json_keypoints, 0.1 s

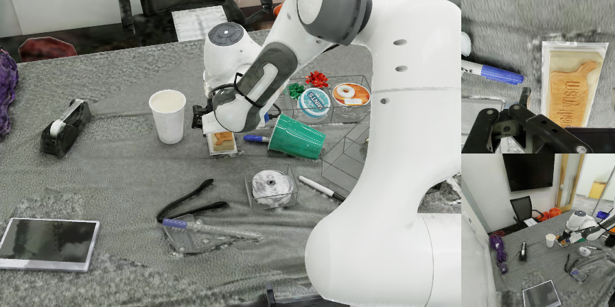R 652 83 33, 23 -3 -97, 10 100 -1, 83. Camera -289 294 924, 69 -17 -71, -24 -97 0
{"arm": {"points": [624.0, 87.1, 149.6, 646.7, 32.0, 33.5, 656.8, 134.1, 32.3]}}

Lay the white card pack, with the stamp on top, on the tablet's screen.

{"arm": {"points": [643.4, 86.6, 143.8, 655.0, 33.5, 25.2, 666.0, 135.5, 25.0]}}
